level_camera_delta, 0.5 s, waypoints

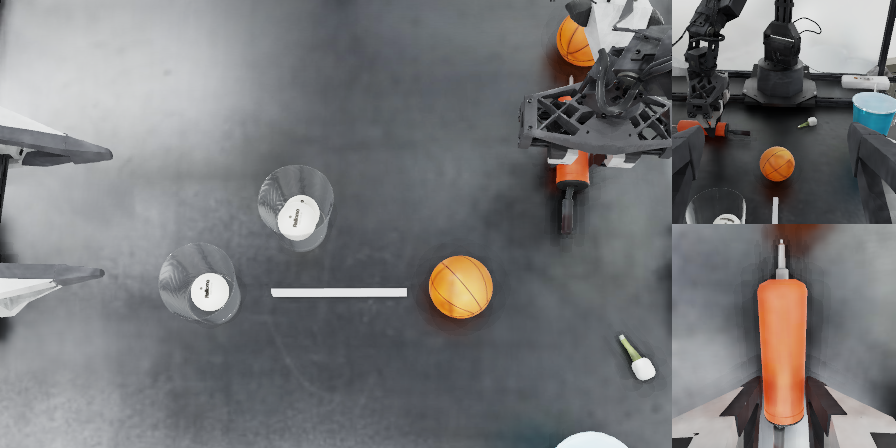R 252 772 300, 2 100 -1, 100 -2 -9, 33. L -179 496 155, 100 -1 1, 1 -3 -100, 80. Camera 793, -1 96 28, 100 1 0

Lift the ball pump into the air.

R461365477528454536467 L500500500
